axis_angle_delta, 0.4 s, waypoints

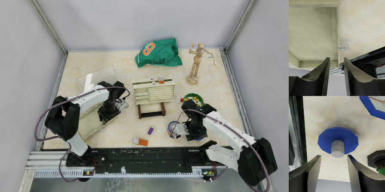R 122 -279 52, -4 -1 -100, 98 22 -4, 45. L 192 223 59, -13 17 -98, -79 -62 0, 23. Camera -165 -23 952, 50 2 -87, 0 -100 -3

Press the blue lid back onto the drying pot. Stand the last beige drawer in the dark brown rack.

right position: 0.6 0.2 -1.8; rotation: 0.46 -0.82 -0.35 1.2; gripper: 4.6
left position: 0.1 -0.2 -2.7; rotation: 0.36 0.93 0.05 1.5; gripper: 2.4
